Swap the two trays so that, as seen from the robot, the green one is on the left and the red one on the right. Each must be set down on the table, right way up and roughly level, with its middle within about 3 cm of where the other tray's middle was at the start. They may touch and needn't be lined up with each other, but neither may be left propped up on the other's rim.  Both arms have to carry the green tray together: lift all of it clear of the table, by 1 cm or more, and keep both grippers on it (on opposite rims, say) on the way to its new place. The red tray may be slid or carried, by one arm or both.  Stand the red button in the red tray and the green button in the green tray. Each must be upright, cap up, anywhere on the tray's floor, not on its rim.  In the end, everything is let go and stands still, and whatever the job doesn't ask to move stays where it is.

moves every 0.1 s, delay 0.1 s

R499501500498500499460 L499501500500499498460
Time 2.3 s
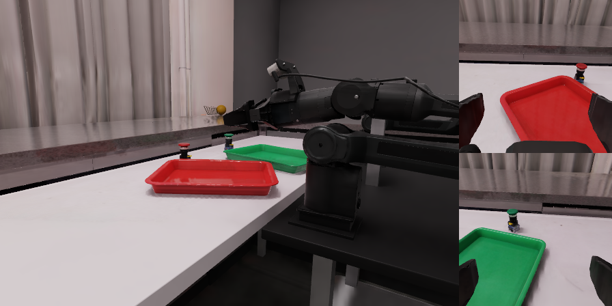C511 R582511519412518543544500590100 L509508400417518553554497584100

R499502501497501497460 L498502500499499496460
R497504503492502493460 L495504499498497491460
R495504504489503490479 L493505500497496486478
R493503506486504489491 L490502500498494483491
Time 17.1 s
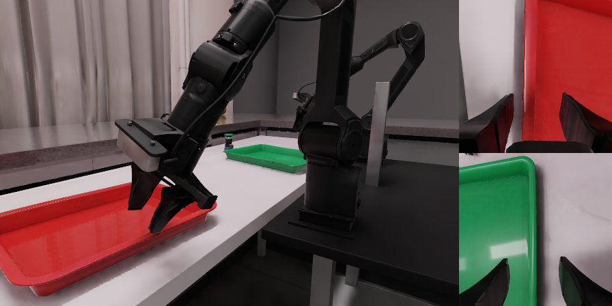C511 R570530525450584520570526567044 L476537343455589499425463555045

L520493535502513497500
L522498544502516496500
L519502537503513496500
L519502538503513496500
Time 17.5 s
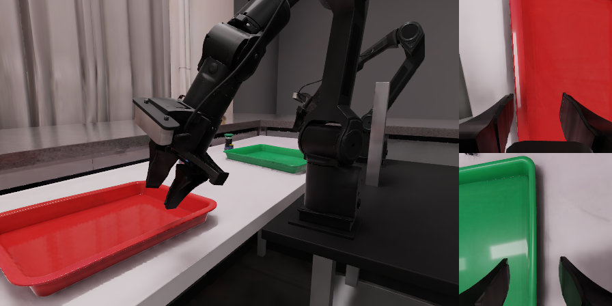C511 R570530525450584520570526567044 L480532350456590503431463562045

L519502542502514497500
L521502547502516496500
L523502549502517496500
L523502549502517496500
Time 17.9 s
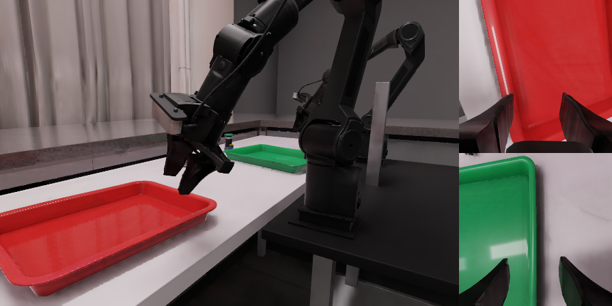C511 R570530525450584520570526567044 L484531362456590509441464572045

L523503547501516496500
L524504547501516495500
L524505546500515495500
L523505543500515495500
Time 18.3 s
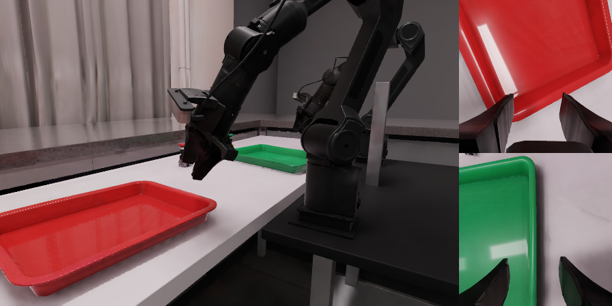C511 R570530525450584520570526567044 L488529376458589516454464581045

L522505542499515496500
L521505543499516498500
L519506539498514498500
L516505537498514499500
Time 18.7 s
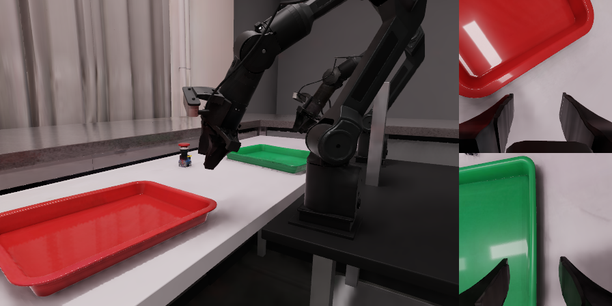C511 R570530525450584520570526567044 L493528390462590522469465588045

L514504538498514500500
L513503539498515500500
L512503540498515501500
L511502540498515501500
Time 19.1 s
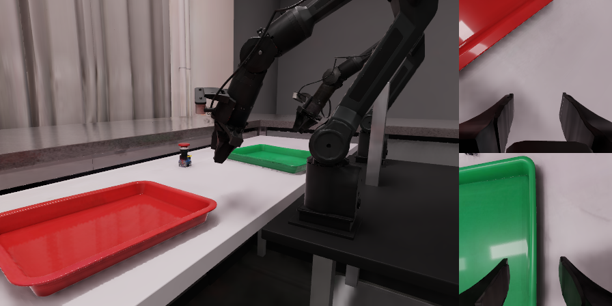C511 R570530525450584520570526567044 L498528403465590528484465592045

L511503541497515501500
L512504541497515501500
L512504541498515502500
L511504542498515502500
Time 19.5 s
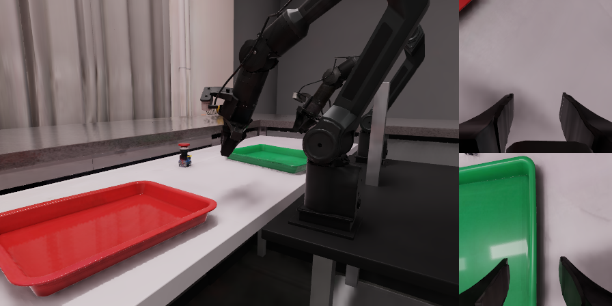C511 R570530525450584520570526567044 L502527417469590532499466594045

L507504528498511502500
R500501500 L507504529498511502500
R500502500499500499500 L509504533498513502500
R500503499498500499500 L511503541499515503500
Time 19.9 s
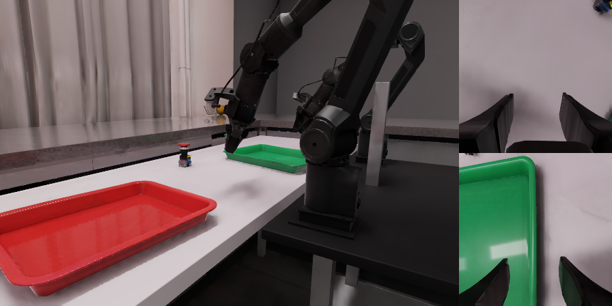C511 R570530525450584520570526567044 L505527428473590535511466594045

R500503499 L507503529499511503500
R499507498496499498500 L507503529499511503500
R499511497493498496500 L509504533499513502500
R499513497492498495500 L512504540500516503500
